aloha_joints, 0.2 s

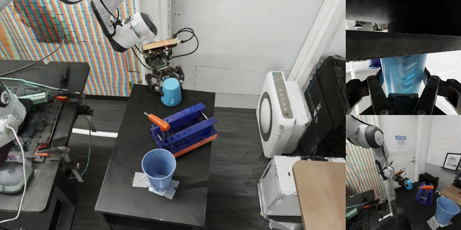R joints 39 65 8 -90 -76 82 -24, 538 181 44, 44 -89 -9, 90 44 -1, 69. Camera 602 -501 821, -5 59 -80, 100 9 0
[0.683, 1.134, 0.132, -1.575, -1.325, 1.431, -0.410, 0.78]

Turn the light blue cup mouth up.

[0.682, 1.158, 0.132, -1.544, -1.316, 1.420, -0.407, 0.32]
